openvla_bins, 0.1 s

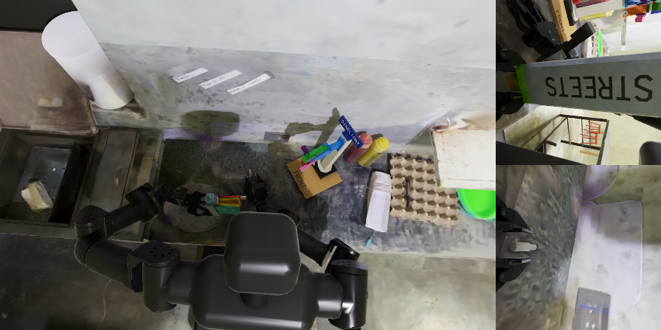R 17 55 1325, -24 -73 64, 97 -24 10, 31. L -125 181 1164, 93 33 16, -26 91 -33, 24. Camera 1284, 1 -34 -94

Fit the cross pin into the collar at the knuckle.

127 127 130 128 128 128 70 128 128 128 128 128 128 0
